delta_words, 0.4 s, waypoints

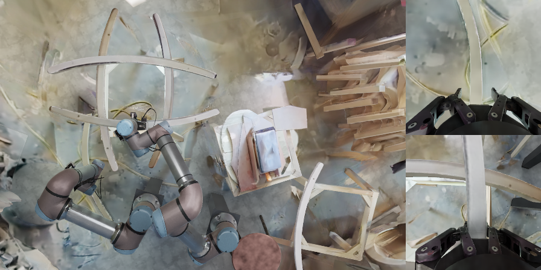R -281 1798 -87, 1 100 0, -1 0 -100, 45. L -696 2204 -430, 0 100 -1, -99 0 -15, 79. Camera 2285, 5 100 -8, 100 -5 0

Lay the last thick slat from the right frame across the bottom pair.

R right 1 down 15 near 1 tipaway 0 open 15 L right 1 down 56 tipaway 1 open 1
